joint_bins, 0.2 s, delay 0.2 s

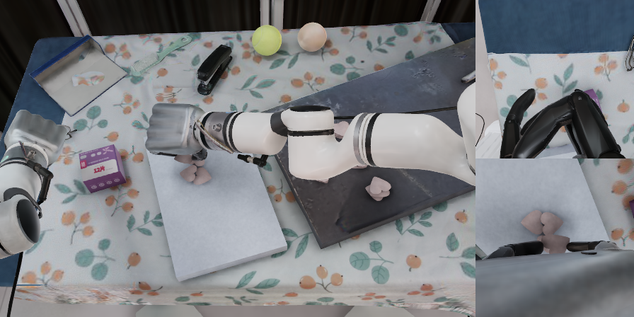R joints 85 -110 33 -54 -139 1 19, 419 178 72, 1 0 -100, 18 98 0, 28, tips -12 97 120, -24 122 139, -27 82 85, -45 82 84, -55 84 61. L joints -74 -69 29 -117 3 74 50, 371 417 105, -13 11 -99, 99 -2 -13, 54, tips 32 86 125, 48 131 135, 39 81 78, 58 80 75, 65 81 52. Camera 21 16 740, 50 8 -86, 4 -100 -7

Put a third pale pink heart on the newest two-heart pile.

107 141 127 107 122 130 123 40 128 128 128 128 128 128 128 128 128 128 128 128 128 128 128 128 128 128 128 128 128 128 149 128 128 128 128 128 128 128 128 128 128 128 128 128 128 128
